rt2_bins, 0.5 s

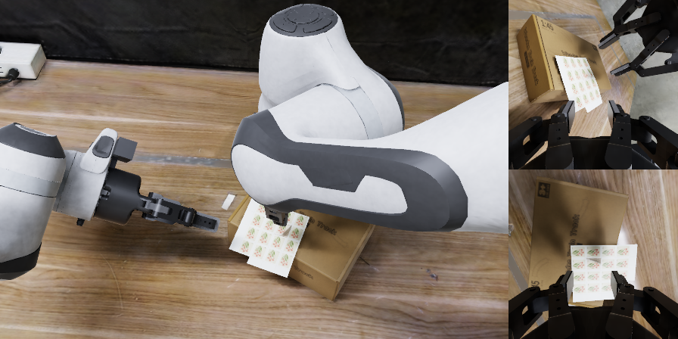R 588 -7 148, -1 0 -100, -96 29 1, 45. L 555 116 132, 1 -91 -42, -52 -36 77, 40. Camera 152 7 794, 61 5 -79, 8 -100 0

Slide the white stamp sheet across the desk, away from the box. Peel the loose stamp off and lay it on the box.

0 128 128 119 128 128 128 119 97 120 118 107 171 183 136
